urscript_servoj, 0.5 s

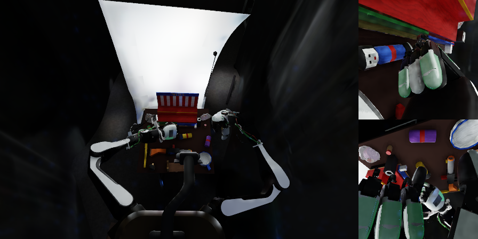R joints 19 -44 66 4 -62 -77, 403 -259 180, -53 45 -72, -83 -42 36, 53, tips 45 109 70, 47 33 76, 21 76 6, 35 74 -11, 48 72 -25. L joints 32 -78 80 70 -24 60, 520 52 22, 34 5 -94, 15 -99 0, 74, tips 29 -119 75, 29 -19 79, 20 -73 13, 36 -71 1, 49 -73 -16. Camera -101 -20 1123, 54 0 -84, 0 -100 1
servoj([0.3370, -0.7731, 1.1542, 0.0617, -1.0786, -1.3486]) # right
rq_move(112) # right
set_thumb([0.045, 0.109, 0.070]) # right
set_index([0.047, 0.033, 0.076]) # right
set_middle([0.021, 0.076, 0.006]) # right
set_ring([0.035, 0.074, -0.011]) # right
set_little([0.048, 0.072, -0.025]) # right
servoj([0.5637, -1.3595, 1.3918, 1.2190, -0.4231, 1.0387]) # left
rq_move(60) # left
set_thumb([0.029, -0.119, 0.075]) # left
set_index([0.029, -0.019, 0.079]) # left
set_middle([0.020, -0.073, 0.013]) # left
set_ring([0.036, -0.071, 0.001]) # left
set_little([0.049, -0.073, -0.016]) # left

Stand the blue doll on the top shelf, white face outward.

rq_move(119) # right
servoj([0.5984, -1.2915, 1.3778, 1.3672, -0.6486, 0.9884]) # left
rq_move(175) # left
